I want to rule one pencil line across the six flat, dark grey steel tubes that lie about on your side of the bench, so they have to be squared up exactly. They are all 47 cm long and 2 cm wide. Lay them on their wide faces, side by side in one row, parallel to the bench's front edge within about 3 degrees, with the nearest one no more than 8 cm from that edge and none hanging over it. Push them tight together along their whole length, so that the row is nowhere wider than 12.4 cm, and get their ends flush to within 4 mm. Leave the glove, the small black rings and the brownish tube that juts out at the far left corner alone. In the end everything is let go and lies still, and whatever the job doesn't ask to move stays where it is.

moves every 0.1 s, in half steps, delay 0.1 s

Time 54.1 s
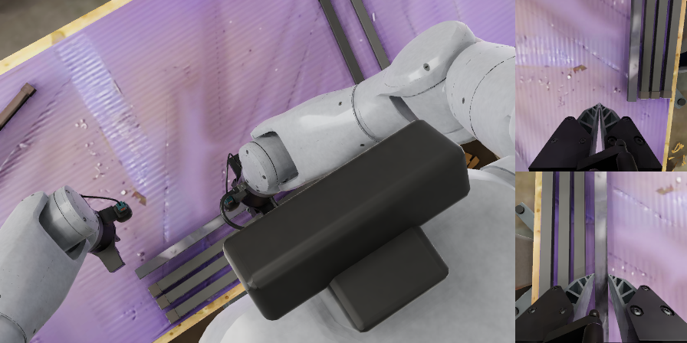C579 R489782289478597486446500584020e549657305 L430769275507600505555500416000e422646220

R505520491
R502514492
R501508494
R499504493
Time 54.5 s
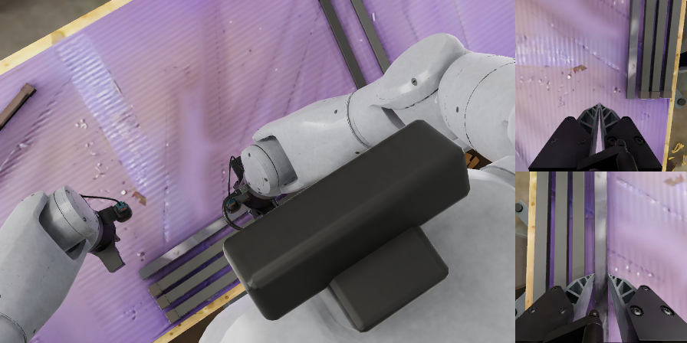C579 R490785289478597486446500584020e547658302 L430769275507600505555500416000e422646220

R500502491500498500514
R501502494500498500506
R501502494498500499505
R501502494
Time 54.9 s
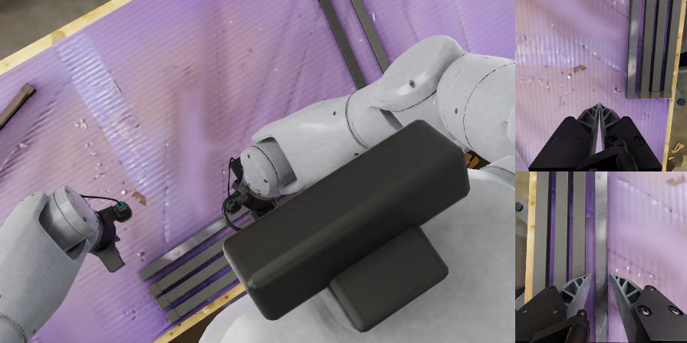C579 R490786289478597486446500584027e547658301 L430769275507600505555500416000e422646220

R500500496
R500500496
R500500496
R502502496
R502502496
R500500496
R501500494
R500500496
hold
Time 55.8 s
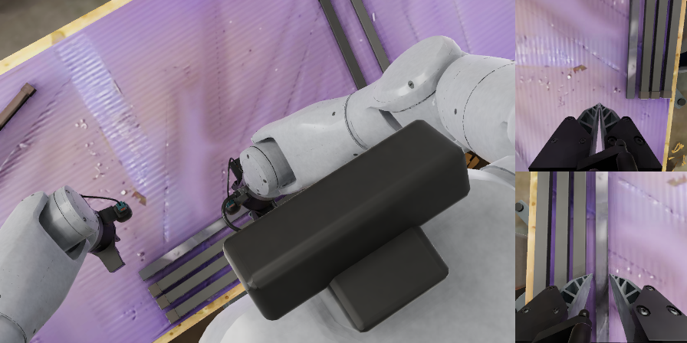C579 R489786288478597486446500584026e547658301 L430769275507600505555500416000e422646220

hold
hold
R502502496
hold
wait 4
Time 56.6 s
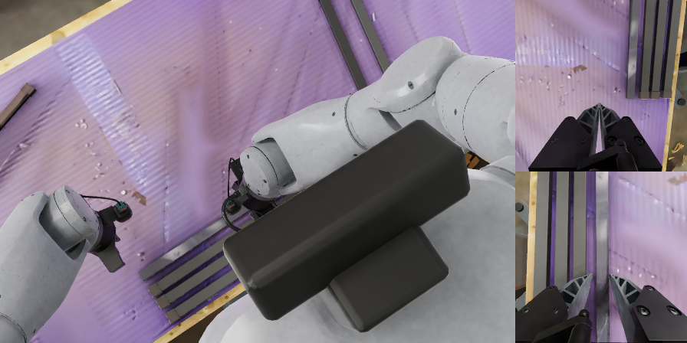C579 R490786288478597486446500584026e547659301 L430769275507600505555500416000e422646220

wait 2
R500494500
R500490500
R502482505
R502476510
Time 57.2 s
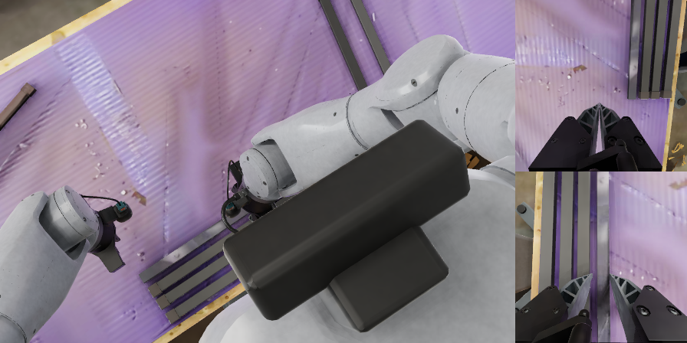C579 R489785287478596485446501584026e548658302 L430769275507600505555500416000e422646220

R503462511
R504452513
R529450540502524501514
R554452566502546501514
